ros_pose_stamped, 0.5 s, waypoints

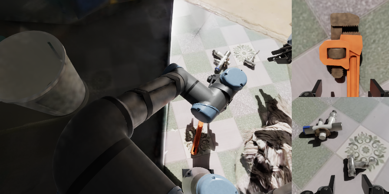R 582 -605 141, 31 40 -87, 79 -61 0, 45. L 341 -271 55, 0 0 -100, -33 -94 0, 77. Camera 96 -10 828, 36 2 -93, 1 -100 -2
right_pose: {position: {x: 0.5818, y: -0.6053, z: 0.1406}, orientation: {x: -0.868, y: -0.425, z: -0.232, w: 0.115}}
right_gripper: {position: 0.0448}
left_pose: {position: {x: 0.3406, y: -0.2713, z: 0.0551}, orientation: {x: -0.986, y: 0.167, z: 0.002, w: 0.002}}
left_gripper: {position: 0.0773}

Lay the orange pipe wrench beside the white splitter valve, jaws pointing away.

right_pose: {position: {x: 0.5818, y: -0.6051, z: 0.1401}, orientation: {x: -0.867, y: -0.425, z: -0.232, w: 0.114}}
right_gripper: {position: 0.0442}
left_pose: {position: {x: 0.3387, y: -0.2726, z: 0.0181}, orientation: {x: -0.987, y: 0.163, z: 0.002, w: 0.002}}
left_gripper: {position: 0.0526}
